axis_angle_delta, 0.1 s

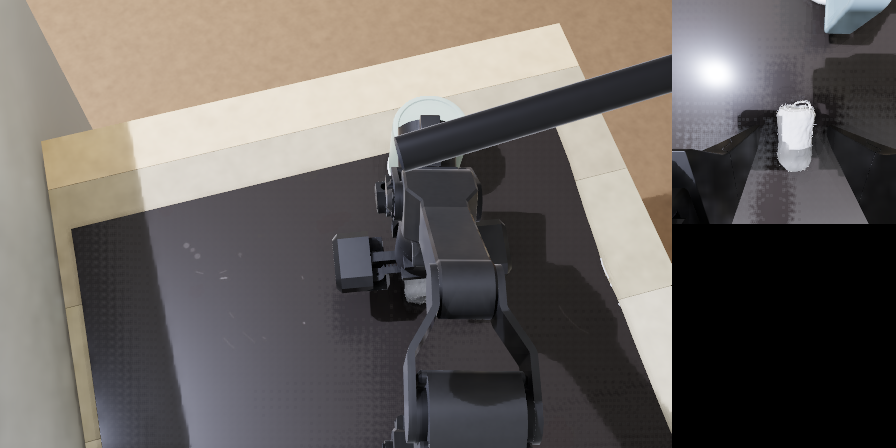R 235 -70 22, 9 -5 -100, -18 -98 3, 62. Camera -70 109 927, 39 -11 -91, -26 -96 0

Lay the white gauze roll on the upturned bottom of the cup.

position: -0.1 0.0 -0.3; rotation: -0.31 0.69 -0.65 0.5; gripper: 6.2
